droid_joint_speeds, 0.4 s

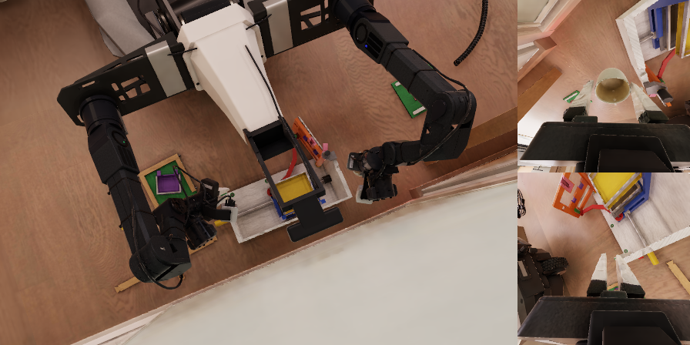R joints 22 95 -18 -51 20 -38, 173 -149 219, -7 63 -78, 73 -49 -47, 14. L joints -24 83 -45 -7 24 18, 267 239 217, -3 5 -100, -57 -82 -2, 57. Camera 328 -115 1494, -13 6 -99, 42 91 0

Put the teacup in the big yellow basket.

[-0.17, -0.05, 0.03, 0.16, 0.03, 0.18, 0.86, -0.47, 0.13, -0.29, 0.30, 0.39, -0.35, 0.58]
